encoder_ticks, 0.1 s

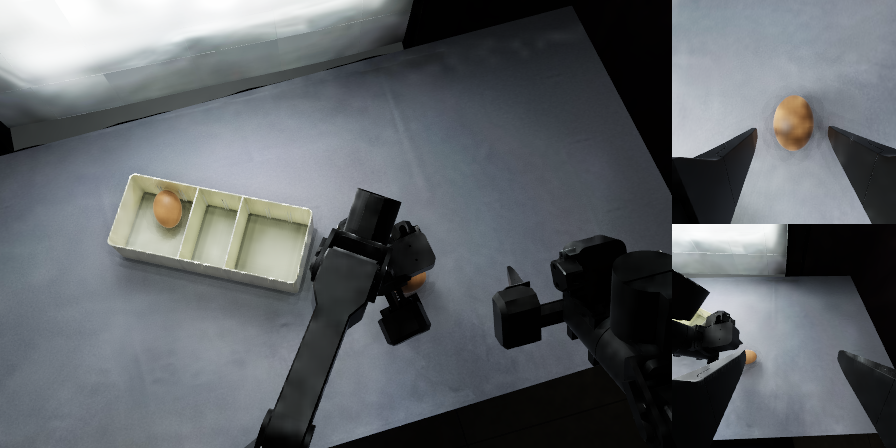R joints -1 71 73 -45 0 0, 353 -256 274, 74 -1 -67, -1 -100 1, 86. L joints -35 146 132 -55 19 44, 436 -124 51, 9 -46 -88, -99 -14 -3, 65. Camera 225 29 974, 32 -9 -94, -26 -97 0
2040,2855,2884,1539,2050,2043,86,1650,3705,3548,1417,2261,2548,65

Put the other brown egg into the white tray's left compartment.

2040,2855,2884,1539,2050,2043,86,1646,3727,3558,1430,2262,2551,66
